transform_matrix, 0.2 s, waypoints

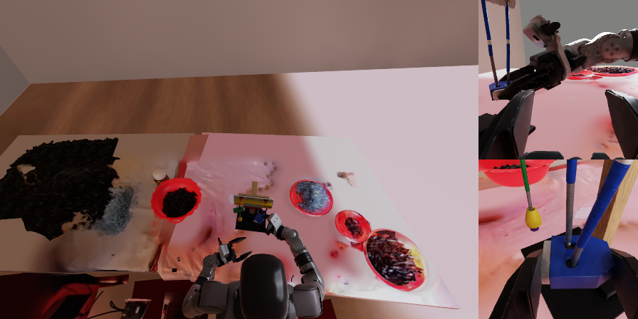R 358 -17 90, 55 79 -27, 82 -57 0, 49. L 224 38 112, 37 -89 25, -92 -40 -6, 57. Camera -116 58 1077, 65 3 -76, 6 -100 1
right matrix: 0.147 0.824 0.547 0.358 0.221 -0.566 0.794 -0.017 0.964 0.004 -0.265 0.090; gripper: 0.049
left matrix: -0.154 -0.915 0.373 0.224 0.207 -0.399 -0.893 0.038 0.966 -0.061 0.251 0.112; gripper: 0.057

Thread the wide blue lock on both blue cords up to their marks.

right matrix: 0.146 0.821 0.552 0.358 0.206 -0.571 0.795 -0.017 0.968 -0.003 -0.252 0.108; gripper: 0.037
left matrix: -0.152 -0.917 0.369 0.225 0.203 -0.394 -0.896 0.038 0.967 -0.061 0.246 0.111; gripper: 0.058
